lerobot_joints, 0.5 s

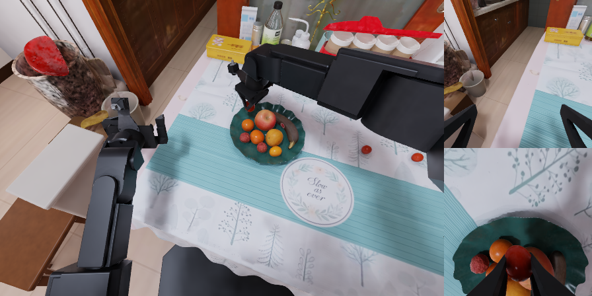R joints -63 12 82 -51 -69 1 73, 662 -71 79, 1 4 -100, 66 -75 -2, 23. L joints -4 -6 1 106 6 0 -32, 559 235 140, 94 0 -34, 0 -100 0, 99. Torso joints 49. Base. Camera 217 23 568, 50 0 -87, 0 -100 0
{"right_j1.pos": -63.0, "right_j2.pos": 12.0, "right_j3.pos": 82.2, "right_j4.pos": -51.0, "right_j5.pos": -68.8, "right_j6.pos": 1.5, "right_j7.pos": 73.3, "right_grip.pos": 23, "left_j1.pos": -3.6, "left_j2.pos": -5.6, "left_j3.pos": 1.5, "left_j4.pos": 105.8, "left_j5.pos": 5.8, "left_j6.pos": 0.3, "left_j7.pos": -32.2, "left_grip.pos": 99, "t1.pos": 48.6, "forward.pos": 0.0, "left.pos": 0.0, "turn_left.pos": 0.0}

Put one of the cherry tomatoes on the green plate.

{"right_j1.pos": -60.9, "right_j2.pos": 8.8, "right_j3.pos": 83.4, "right_j4.pos": -41.2, "right_j5.pos": -67.9, "right_j6.pos": 4.6, "right_j7.pos": 69.7, "right_grip.pos": 22, "left_j1.pos": -3.6, "left_j2.pos": -5.6, "left_j3.pos": 1.5, "left_j4.pos": 105.8, "left_j5.pos": 5.8, "left_j6.pos": 0.3, "left_j7.pos": -32.2, "left_grip.pos": 99, "t1.pos": 48.6, "forward.pos": 0.0, "left.pos": 0.0, "turn_left.pos": 0.1}
